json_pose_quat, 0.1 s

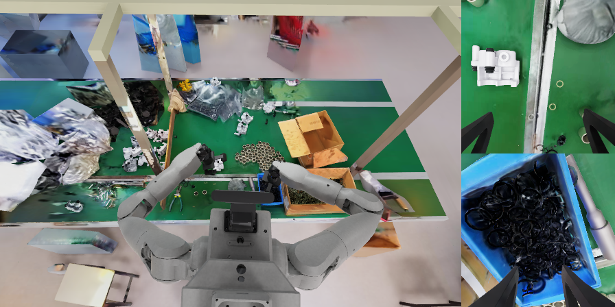R 483 -198 100, 0 0 -100, 34 94 0, 43. L 559 139 144, 6 -24 -97, -99 -15 -2, 89. Camera -108 38 1422, 51 0 -86, 3 -100 2
{"right": {"position": [0.483, -0.198, 0.100], "rotation": [0.001, 0.173, 0.985, -0.001], "gripper": 0.043}, "left": {"position": [0.559, 0.139, 0.144], "rotation": [0.072, 0.752, -0.647, 0.101], "gripper": 0.089}}

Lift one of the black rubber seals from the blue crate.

{"right": {"position": [0.483, -0.196, 0.100], "rotation": [0.000, 0.173, 0.985, 0.001], "gripper": 0.044}, "left": {"position": [0.580, 0.110, 0.144], "rotation": [0.079, 0.750, -0.648, 0.105], "gripper": 0.090}}
